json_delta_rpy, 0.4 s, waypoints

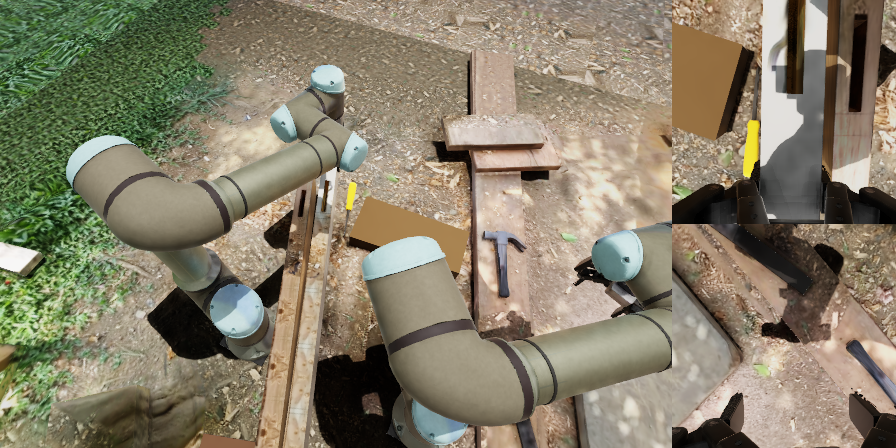R 360 -484 267, 0 0 -100, 41 91 0, 87. L 488 241 216, 3 1 -100, -34 94 0, 44. Camera -155 -88 1074, 47 23 -85, 43 -90 0

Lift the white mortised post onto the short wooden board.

{"right": {"position": {"x": -0.1, "y": 0.2, "z": -0.2}, "rotation": {"roll": -0.1, "pitch": 0.0, "yaw": 0.1}}, "left": {"position": {"x": 0.8, "y": 0.2, "z": 4.1}, "rotation": {"roll": 0.0, "pitch": -0.5, "yaw": 0.0}, "grip": 0.04}}
